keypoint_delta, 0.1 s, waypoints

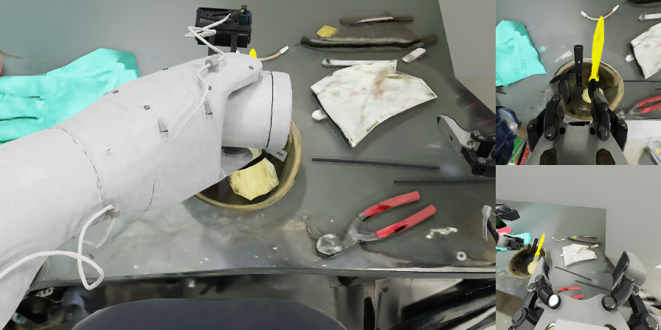R 333 615 325, -28 25 93, 96 -1 29, 120. L 37 760 375, 1 90 45, 100 0 -1, 33. Camera 875, 8 93 36, 100 -8 0

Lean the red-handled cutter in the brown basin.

L500488499505501497496501497
